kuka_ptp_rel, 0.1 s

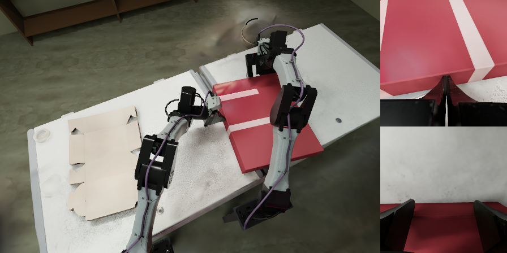R joints -29 145 132 -41 -11 -16, 540 -500 58, 60 -11 -79, -16 -99 2, 86. L joints -37 147 108 8 70 29, 373 -242 50, -33 -93 -18, -94 33 2, 0. Camera 31 49 793, 43 -17 -89, -37 -93 0

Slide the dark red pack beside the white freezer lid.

R: PTP_REL {A1 -0.09, A2 -0.22, A3 -0.23, A4 0.24, A5 -0.05, A6 -0.13}
R: GRIP(87.0)
L: PTP_REL {A1 0.05, A2 -0.09, A3 0.14, A4 -0.51, A5 -0.29, A6 0.23}
